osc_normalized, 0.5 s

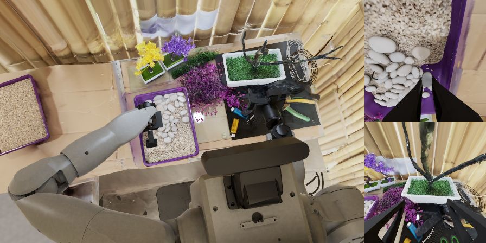R 443 -246 210, 94 0 -34, -1 -100 -1, 90. L 415 198 54, 2 4 -100, 3 100 4, 18. Camera 103 138 1365, 23 -6 -97, -17 -98 2

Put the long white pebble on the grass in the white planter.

[0.000, 0.000, 0.000, 0.000, 0.000, 0.000, -0.98, 0.016, -0.006, 0.005, 0.003, 0.000, 0.001, 1.00]
